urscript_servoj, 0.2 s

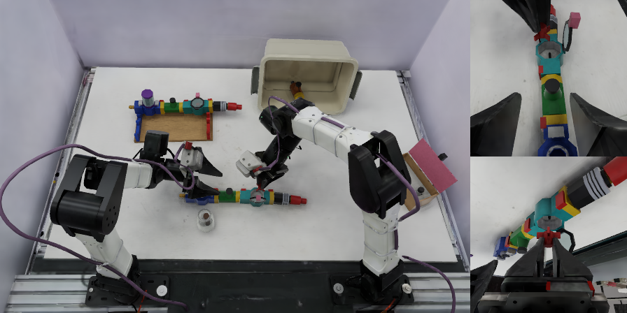R joints 33 117 92 -71 -39 -98, 265 -35 83, -41 49 -77, -77 -64 1, 12. L joints -12 98 38 11 77 48, 267 87 86, -6 -98 -17, -100 6 0, 50. Camera -184 49 954, 52 -1 -85, -1 -100 1
servoj([0.5782, 2.0409, 1.5993, -1.2327, -0.6805, -1.7071]) # right
rq_move(222) # right
servoj([-0.2060, 1.7177, 0.6705, 0.1981, 1.3444, 0.8350]) # left
rq_move(120) # left

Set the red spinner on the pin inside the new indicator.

servoj([0.5921, 2.0633, 1.5830, -1.2298, -0.7431, -1.7318]) # right
rq_move(255) # right
